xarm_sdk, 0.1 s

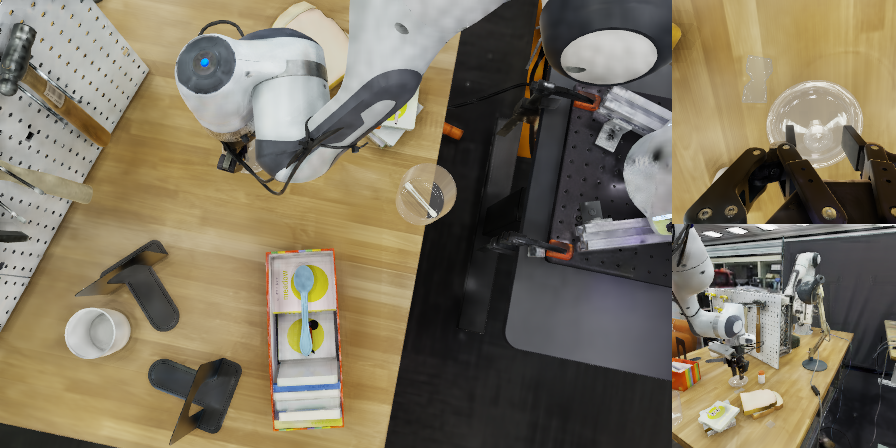R 658 65 38, 0 0 -100, 9 100 0, 45. Camera 455 297 1063, 3 -13 -99, -98 -21 0
arm.set_servo_cartesian([658.3, 65.3, 37.7, -180.0, -0.2, 174.9])
arm.set_gripper_position(436)

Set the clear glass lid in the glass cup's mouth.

arm.set_servo_cartesian([658.4, 65.5, 37.8, -180.0, -0.2, 174.9])
arm.set_gripper_position(397)
